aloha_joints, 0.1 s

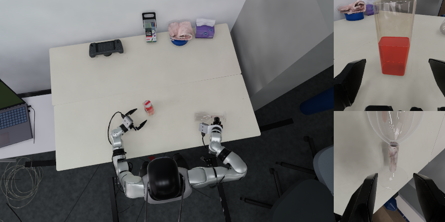R joints 6 -85 7 -37 -12 56 36, 255 -326 82, 57 -31 -76, 76 -14 63, 43. L joints -34 27 -2 29 -18 -3 -60, 363 89 74, 51 -85 -15, -86 -51 1, 82. Camera 79 -16 1238, 24 -4 -97, -17 -99 0
[-0.592, 0.464, -0.033, 0.515, -0.307, -0.045, -1.039, 1.00, 0.098, -1.485, 0.122, -0.651, -0.213, 0.970, 0.621, 0.53]

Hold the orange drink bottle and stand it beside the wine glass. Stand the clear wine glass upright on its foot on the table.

[-0.699, 0.443, -0.053, 0.674, -0.293, -0.107, -1.092, 1.00, 0.011, -1.451, 0.218, -0.577, -0.239, 0.938, 0.614, 0.51]
